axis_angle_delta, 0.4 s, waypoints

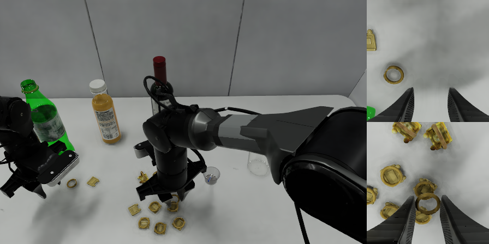R 296 -5 45, 1 0 -100, 46 -89 1, 24. L 321 277 44, -1 1 -100, -88 47 2, 34. Camera -8 -31 561, 72 1 -69, 1 -100 0

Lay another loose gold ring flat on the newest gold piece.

right position: 0.1 9.5 -0.1; rotation: 0.25 -0.09 -0.97 13.3; gripper: 1.9
left position: 0.0 0.0 0.0; rotation: 0.04 -0.99 -0.12 0.1; gripper: 3.4
